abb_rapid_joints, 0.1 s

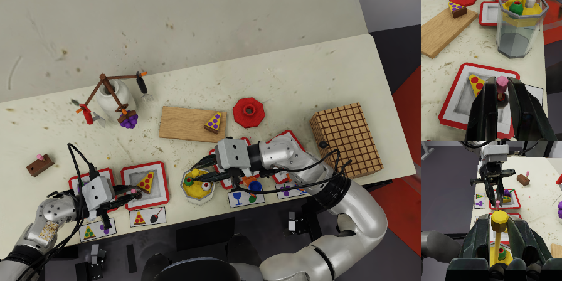R joints -43 -72 22 -25 67 21 51, 227 -31 198, 1 95 -32, 100 -1 0, 15. L joints -41 88 -62 -8 -61 -14 -44, 236 110 89, 17 -88 -45, -98 -20 2, 9. Camera 68 -26 935, 28 -6 -96, -20 -98 0
T_ROB_R: MoveAbsJ [-43.5,-72.0,21.9,-25.1,66.6,21.3,51.1], vmax, fine, tool0;
T_ROB_R: g_MoveTo 15.1;
T_ROB_L: MoveAbsJ [-41.1,88.2,-62.2,-7.8,-61.2,-14.2,-44.1], vmax, fine, tool0;
T_ROB_L: g_MoveTo 9.4;

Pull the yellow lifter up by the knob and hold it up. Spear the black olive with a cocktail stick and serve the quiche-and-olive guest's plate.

T_ROB_R: g_MoveTo 9.1;
T_ROB_L: MoveAbsJ [-39.4,86.3,-62.8,-4.8,-59.9,-17.7,-43.5], vmax, fine, tool0;
T_ROB_L: g_MoveTo 2.9;
